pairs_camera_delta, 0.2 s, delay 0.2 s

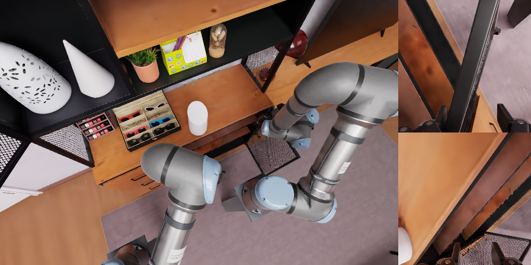R 350 -46 1145, -57 11 82, 73 51 44, 39. L 22 222 1185, 0 19 98, -4 98 -19, 62. Camera 644, 0 -39 -92

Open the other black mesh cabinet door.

R: position x=-25 y=-1 z=-6 rotation rx=+0.9 ry=-2.1 rz=+2.6 grip=-10 | L: position x=-28 y=+19 z=-11 rotation rx=-3.1 ry=+2.2 rz=+5.4 grip=+1
